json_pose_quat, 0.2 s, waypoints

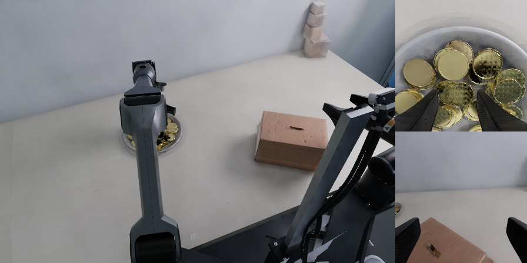R 181 -275 220, 98 15 -17, 13 -99 -9, 100. L 482 189 32, 4 -3 -100, -55 -83 0, 43. Camera -261 315 759, 64 -25 -72, -36 -93 0
{"right": {"position": [0.181, -0.275, 0.220], "rotation": [0.079, -0.763, -0.020, -0.641], "gripper": 0.100}, "left": {"position": [0.482, 0.189, 0.032], "rotation": [0.008, 0.957, -0.288, 0.022], "gripper": 0.043}}

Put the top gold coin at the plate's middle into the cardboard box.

{"left": {"position": [0.479, 0.186, 0.024], "rotation": [0.008, 0.957, -0.289, 0.015], "gripper": 0.042}}
